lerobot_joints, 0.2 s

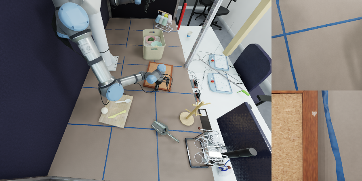R joints 52 -61 73 -69 122 60, 604 -377 23, 0 0 -100, -19 -98 0, 51. L joints -86 -90 -114 -71 -136 6, 467 690 317, 0 0 -100, -21 -98 0, 87. Camera 425 -1094 1037, -3 56 -83, 100 6 0
{"right_j1.pos": 51.6, "right_j2.pos": -61.0, "right_j3.pos": 73.0, "right_j4.pos": -69.5, "right_j5.pos": 122.0, "right_j6.pos": 59.6, "right_grip.pos": 58, "left_j1.pos": -86.1, "left_j2.pos": -90.1, "left_j3.pos": -114.3, "left_j4.pos": -70.8, "left_j5.pos": -135.7, "left_j6.pos": 5.5, "left_grip.pos": 99}

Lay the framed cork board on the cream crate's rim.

{"right_j1.pos": 52.3, "right_j2.pos": -62.8, "right_j3.pos": 73.7, "right_j4.pos": -68.9, "right_j5.pos": 122.4, "right_j6.pos": 58.9, "right_grip.pos": 59, "left_j1.pos": -86.1, "left_j2.pos": -90.1, "left_j3.pos": -114.3, "left_j4.pos": -70.8, "left_j5.pos": -135.7, "left_j6.pos": 5.5, "left_grip.pos": 100}
